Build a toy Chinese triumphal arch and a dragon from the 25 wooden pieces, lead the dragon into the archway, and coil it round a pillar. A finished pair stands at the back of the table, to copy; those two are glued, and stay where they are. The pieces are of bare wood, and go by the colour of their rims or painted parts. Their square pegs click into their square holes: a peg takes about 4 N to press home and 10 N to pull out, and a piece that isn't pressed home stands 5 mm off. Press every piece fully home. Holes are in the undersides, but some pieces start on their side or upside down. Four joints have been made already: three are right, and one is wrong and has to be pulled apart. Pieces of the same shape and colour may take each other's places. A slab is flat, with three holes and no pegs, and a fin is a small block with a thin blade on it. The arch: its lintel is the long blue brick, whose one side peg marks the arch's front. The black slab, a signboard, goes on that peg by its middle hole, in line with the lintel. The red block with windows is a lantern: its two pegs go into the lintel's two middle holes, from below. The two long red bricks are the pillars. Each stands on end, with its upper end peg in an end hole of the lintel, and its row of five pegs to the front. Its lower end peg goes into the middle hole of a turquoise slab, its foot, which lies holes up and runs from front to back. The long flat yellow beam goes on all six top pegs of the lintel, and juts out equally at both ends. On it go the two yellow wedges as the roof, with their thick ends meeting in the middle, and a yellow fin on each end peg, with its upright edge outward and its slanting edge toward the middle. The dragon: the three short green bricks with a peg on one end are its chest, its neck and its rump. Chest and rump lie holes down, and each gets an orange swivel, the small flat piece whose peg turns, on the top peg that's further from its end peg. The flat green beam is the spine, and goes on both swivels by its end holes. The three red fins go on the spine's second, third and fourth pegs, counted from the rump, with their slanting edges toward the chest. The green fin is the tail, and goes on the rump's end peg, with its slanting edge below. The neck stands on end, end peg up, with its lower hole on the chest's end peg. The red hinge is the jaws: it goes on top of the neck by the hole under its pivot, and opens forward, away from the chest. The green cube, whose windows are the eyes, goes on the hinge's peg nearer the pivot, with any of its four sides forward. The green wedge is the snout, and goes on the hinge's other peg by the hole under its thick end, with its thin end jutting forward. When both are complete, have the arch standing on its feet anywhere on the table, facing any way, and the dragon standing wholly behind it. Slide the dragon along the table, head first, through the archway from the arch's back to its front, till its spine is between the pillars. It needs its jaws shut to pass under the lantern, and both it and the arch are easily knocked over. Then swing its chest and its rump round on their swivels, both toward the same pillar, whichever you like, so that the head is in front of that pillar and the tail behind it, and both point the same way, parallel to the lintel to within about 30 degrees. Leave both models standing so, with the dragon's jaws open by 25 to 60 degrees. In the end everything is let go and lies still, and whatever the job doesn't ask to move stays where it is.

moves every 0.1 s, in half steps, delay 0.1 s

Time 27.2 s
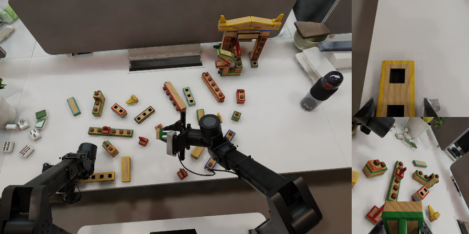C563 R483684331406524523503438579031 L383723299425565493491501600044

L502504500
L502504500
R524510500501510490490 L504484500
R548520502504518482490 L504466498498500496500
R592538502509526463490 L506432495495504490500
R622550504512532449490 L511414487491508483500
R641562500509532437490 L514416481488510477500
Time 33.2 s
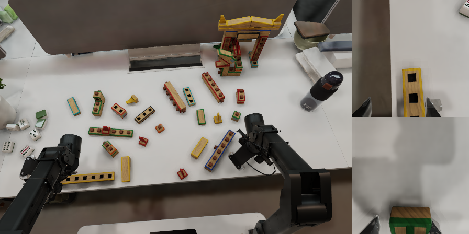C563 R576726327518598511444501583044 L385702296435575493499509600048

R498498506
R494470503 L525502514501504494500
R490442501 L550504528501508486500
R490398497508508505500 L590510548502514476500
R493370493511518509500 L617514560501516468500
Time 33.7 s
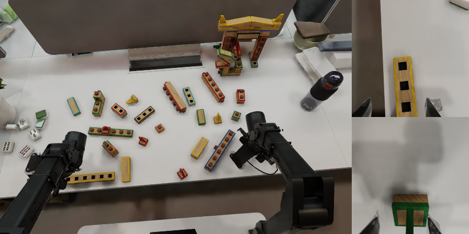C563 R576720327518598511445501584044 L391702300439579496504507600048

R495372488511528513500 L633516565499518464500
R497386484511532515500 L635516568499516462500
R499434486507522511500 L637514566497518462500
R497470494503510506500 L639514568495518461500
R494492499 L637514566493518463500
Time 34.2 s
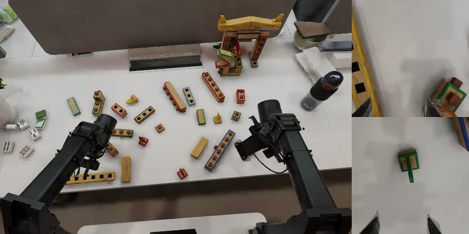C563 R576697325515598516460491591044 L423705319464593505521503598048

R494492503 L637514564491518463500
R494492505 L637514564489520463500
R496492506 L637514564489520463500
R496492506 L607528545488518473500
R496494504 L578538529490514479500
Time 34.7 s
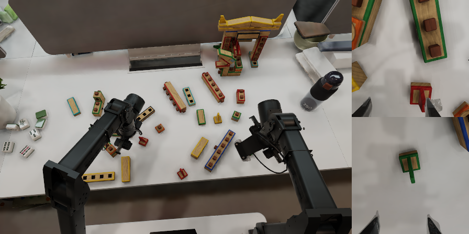C563 R575697325515598515461491592044 L455710337492600503535500594048

R496494504 L539526511493508489500
R498494504 L516508501496504496500
R498494502 L506496497
R496496502 L504498494
R496496502 L504498494
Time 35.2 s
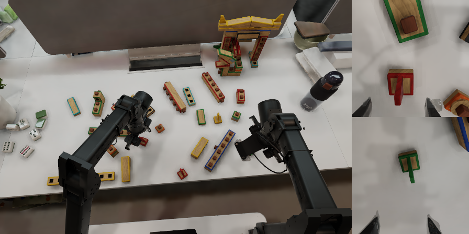C563 R575696325514598516461491592044 L461714340498600499539501592048

R498496504 L504498496
R498496502 L502498496
R496496502 L502500496
R496496504 L504500494
R498496502 L504500494
R498496502 L502500494
R498496504 L502500494
R496496504 L504500494
R496496502 L504498496
R498496502 L504498496
R498496502 L504522494500500498500
R496496504 L506546495
R496496504 L506554499
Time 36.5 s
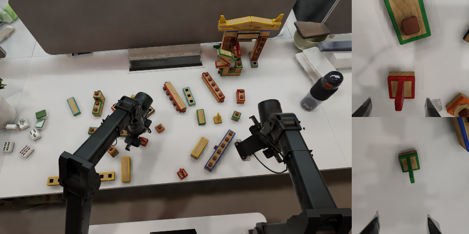C563 R575696325514598516461491592044 L461719339498600498539503592048

R498496502 L508550503
R498496502 L508532501
R496496504 L506512501
R496496504 L506498499
R498496502 L506498497
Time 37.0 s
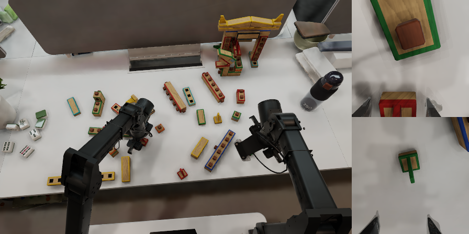C563 R575696325514598516461491592044 L461725339499600499539501592048

R498496502 L504498496
R498496504 L504498496
R496496504 L504498496
R496496502 L504498496
R498496502 L504498496
R498496502 L504500496
R496496504 L504498496
R496496504 L502498498
R498496502
R498496502 L502498498
R498496504 L504498496500500500471
R496496504 L504498496500500500471
R496496504 L502498498500498500483
R498496502 L500498498500498500489
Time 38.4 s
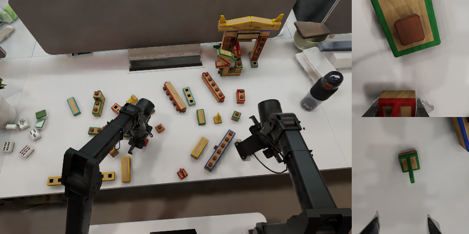C563 R575696325514598516461491592044 L462725339499600499540501592031

R498496502 L500498498500498500489
R496496502 L500498498500500500489
R496496504 L496474500500514500490
R498496504 L490450503500530500490
R498496502 L479442508500566500490
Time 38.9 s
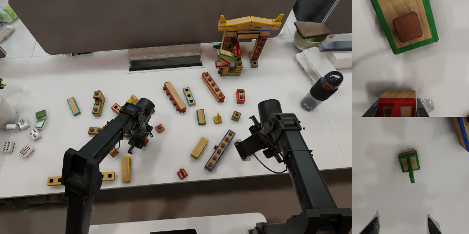C563 R575696325514598515461491592044 L462723339499600499543502590031

R498496502 L469448509500594502490
R496496504 L465464507500612502490
R496496504 L465472507500618502490
R498496502 L467476511500620502490
R498496502 L467478513500620502490
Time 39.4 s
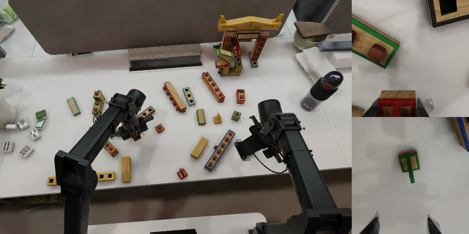C563 R575696325514598515461491592044 L455714343499600499596501528031

R496496504 L467484511500620502490
R496496504 L467490511500620502490
R498496502 L469492511500620502490
R498496502 L469492511500620502490
R496496504 L469496511500620502490
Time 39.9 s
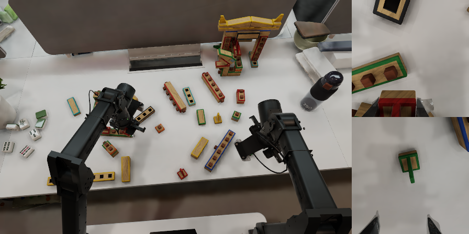C563 R575696325514598515461491592044 L448711345499600501586501448031

R496496504 L469498513500620502490
R498496502 L469506513500618502490
R498496502 L469512513500618502490
R498496504 L477526510500592502490
R498496504 L485540509500568500490
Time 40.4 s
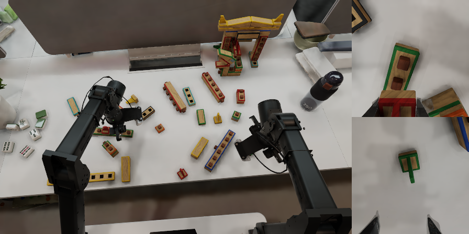C563 R575696325514598515461491592044 L440712348499600501514501401031

R496496502 L496528506500536500490
R496496502 L499512506500516498490
R498496504
R498496502
R496496502
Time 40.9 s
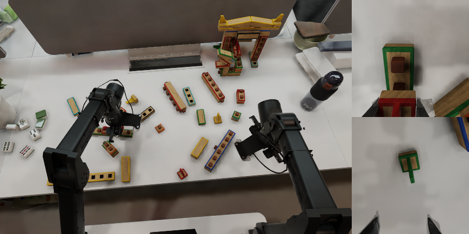C563 R575696325514598515461491592044 L439716349499600500492500400031

R496496504
R498496504
R498496502
R496496502
R496496504
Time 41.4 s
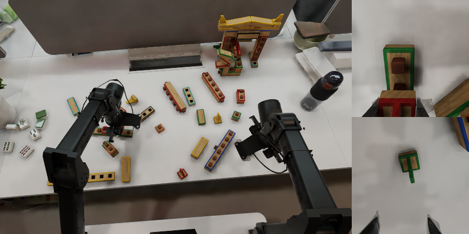C563 R575696325514598515461491592044 L439716349500600500491500400031

R498496504
R498496502
R498496502
R496496504 L500504500
R496496504 L500508500
R498496502 L500510500
R498496502 L500512498
R496496504 L500512498
R496496504 L500512498
R496496502 L500512500
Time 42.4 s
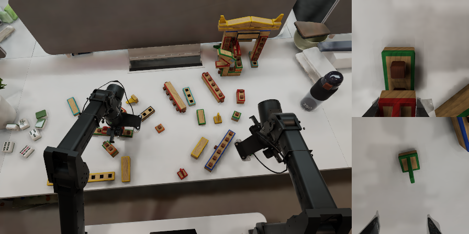C563 R575696325514598515461491592044 L439718349500600500491500400031

R498496502 L500512500
R498496502 L500518496
R498496502 L499524494496498502490
R496496504 L499526492494498501490
R496496504 L499530490492500501490
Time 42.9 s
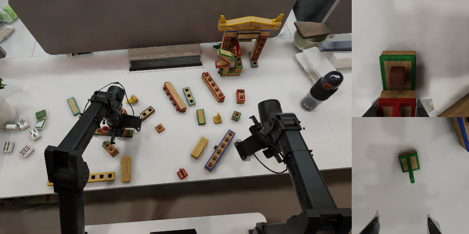C563 R575696325514598515461491592044 L439721349500600500491500400031

R498496502 L499524490494500501490
R498496502 L499522490494500503490
R498496502 L500512496498500502490
R498496502 L500500500502500502490
R498496502
R500496502 L500504498
R500496502 L500504498
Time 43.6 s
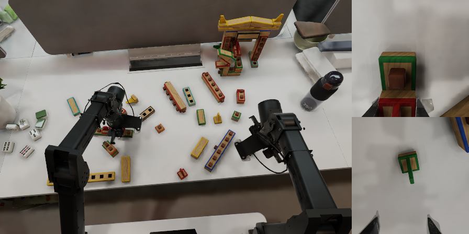C563 R575696325514598516461491592044 L439721349500600500491500400031

L498504498
L498504498
hold
hold
L500504498
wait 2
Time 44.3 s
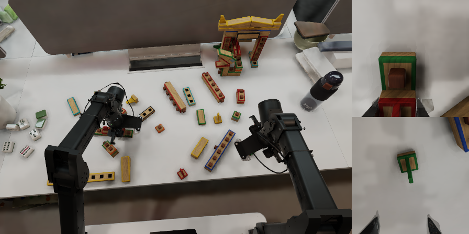C563 R575696325514598516461490592044 L439721349500600501491501400031

hold
hold
hold
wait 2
L498502500498500500519
L498502500498500500519
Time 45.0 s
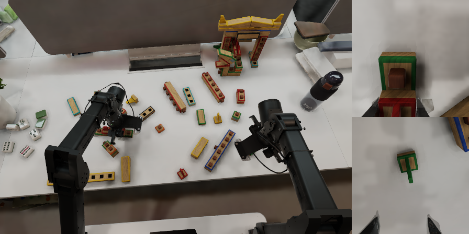C563 R575696325514598516461490592044 L439722349500600501491501400033

L500500500500500500513
L502492500
L502490502
L502488504
L500486504
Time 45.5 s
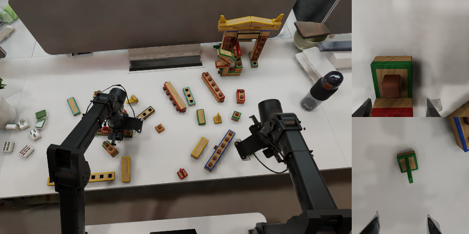C563 R575696325514598516461490592044 L439724348498600499491499400048

L500454504
L500422502
L549416486502516498500
L595428464500532498500
L635456445498546498500
L642474438500550496500
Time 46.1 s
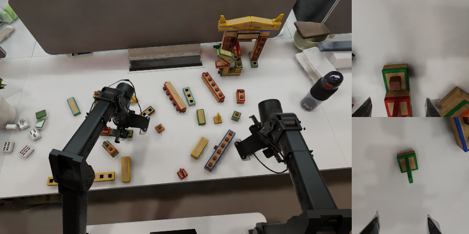C563 R575696325514598516461490592044 L451712345498600500479499402048

L634484429500550496500
L631486423502550496500
L626486414502550496500
L620484408502550496500
L611484401502550496500
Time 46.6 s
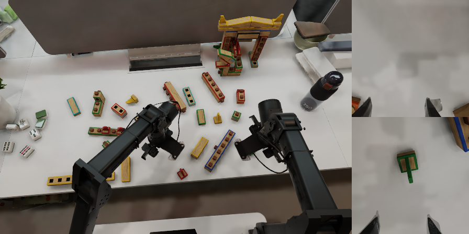C563 R575696325514598516461490592044 L483712326498600499441498419048

L605486394502552496500
L580502412502542496500
L556516434502530496500
L526508472502514496500
L512492497502506494500
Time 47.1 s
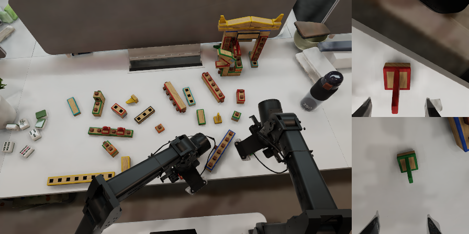C563 R575696325514598516461490592044 L503715303498600500417498444048

L503486506
L500486504
L500484502
L502484502
L502484504
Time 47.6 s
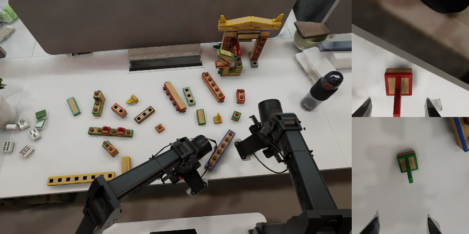C563 R575696325514598516461490592044 L503716304498600500417499444048

L502484504
L502486502
L502486502
L502484504
L502484502
L502484502
L504506504
L506526504
L506538504
L506540504
L504520504
L505502506
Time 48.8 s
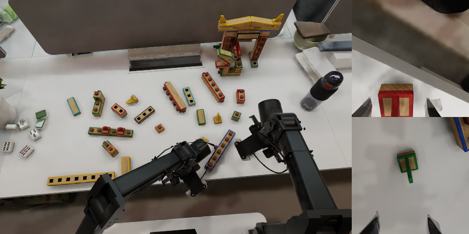C563 R575696325514598516461490592044 L503724304499600500417499444048

L504492504
L504492504
L502492504
L502492504
L502492504
L502492502
L502492502
L502492502
L502492502
L504490502
L502492502
L502492502
L502494500
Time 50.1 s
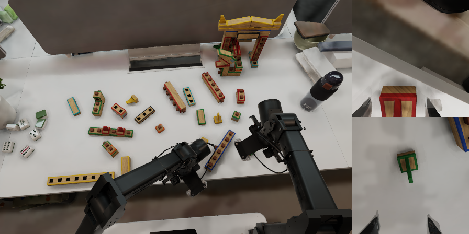C563 R575696325514598516461490592044 L503724304499600501417500444048

L502494500
L502494500
L502494500
L502494500
L502494500
L502496498
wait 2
L500498500500500498471
L500496500500500498471
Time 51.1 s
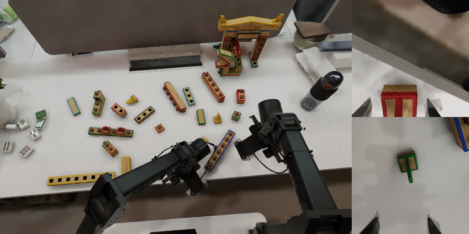C563 R575696325514598516461490592044 L503724304500600501417500444043

L500498500500500500483
L502498500500500500490
L502496500500500500490
L500498500500500500490
L494476499500494500490
